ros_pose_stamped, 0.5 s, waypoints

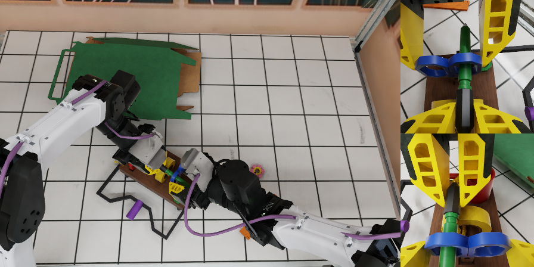R 262 -6 116, 51 74 -43, 84 -55 4, 60. L 281 48 120, -37 -62 -69, -81 58 -9, 14. Camera 1 -4 859, 44 -5 -90, -3 -100 5
right_pose: {position: {x: 0.2617, y: -0.0061, z: 0.1162}, orientation: {x: -0.739, y: -0.412, z: -0.477, w: 0.236}}
right_gripper: {position: 0.0604}
left_pose: {position: {x: 0.2814, y: 0.0481, z: 0.1198}, orientation: {x: 0.403, y: -0.827, z: 0.214, w: 0.328}}
left_gripper: {position: 0.0136}

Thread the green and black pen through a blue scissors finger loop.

right_pose: {position: {x: 0.2610, y: -0.0065, z: 0.1144}, orientation: {x: -0.741, y: -0.413, z: -0.474, w: 0.235}}
right_gripper: {position: 0.0734}
left_pose: {position: {x: 0.2816, y: 0.0486, z: 0.1193}, orientation: {x: 0.403, y: -0.828, z: 0.214, w: 0.326}}
left_gripper: {position: 0.0000}
